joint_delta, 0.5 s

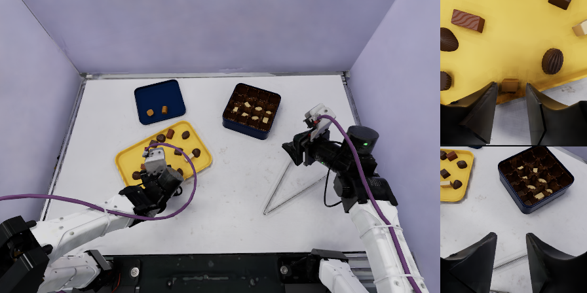R joints -5 62 46 -14 -38 -19, 326 -238 209, 74 54 -39, 59 -81 0, 39. L joints -45 86 38 -15 -36 -47, 265 154 31, 68 16 -72, 21 -98 -2, 36. Camera 25 -43 803, 44 1 -90, -1 -100 -1

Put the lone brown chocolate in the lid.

R500500500500499500500 L503498495511497500501
